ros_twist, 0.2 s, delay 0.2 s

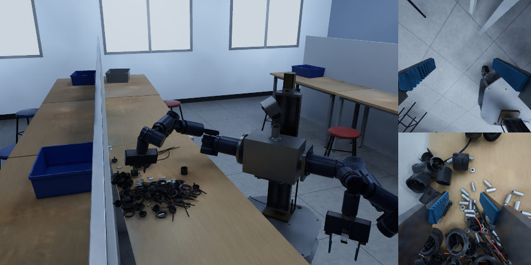R 501 -593 79, -27 -41 -87, -75 65 -7, 51. L 469 436 -39, 11 2 -99, 2 -100 -2, 92. Base. Head -58 32. Camera 1686 485 871, -81 -48 -34, -51 86 0

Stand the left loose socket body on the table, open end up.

right_twist: {linear: {x: -0.010, y: -0.072, z: -0.005}, angular: {x: 0.02, y: -0.05, z: -0.14}}
right_gripper: {position: 0.050}
left_twist: {linear: {x: 0.000, y: 0.000, z: 0.000}, angular: {x: 0.00, y: 0.00, z: 0.00}}
left_gripper: {position: 0.092}
cmd_vel: {linear: {x: 0.001, y: 0.000}, angular: {z: -0.01}}
head: {pan: 0.00, tilt: 0.00}
